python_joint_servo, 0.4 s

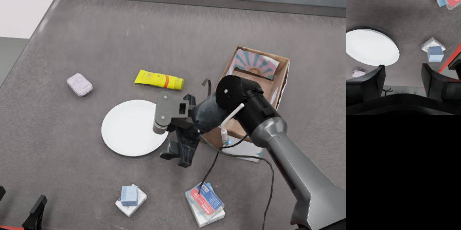R joints 26 107 -97 33 68 -74, 343 0 139, 3 57 -82, -100 -1 -4, 63. L joints -5 1 2 -10 7 14, 198 282 125, 99 -10 -8, 10 99 6, 86. Camera 11 -50 704, 59 6 -81, 10 -99 0
right.servo_j([0.454, 1.866, -1.686, 0.584, 1.194, -1.283])
right.gripper.move(0.063)
left.servo_j([-0.079, 0.014, 0.033, -0.167, 0.117, 0.252])
left.gripper.move(0.086)

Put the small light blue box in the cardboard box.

right.servo_j([0.615, 1.853, -1.576, 0.560, 1.107, -1.227])
right.gripper.move(0.064)
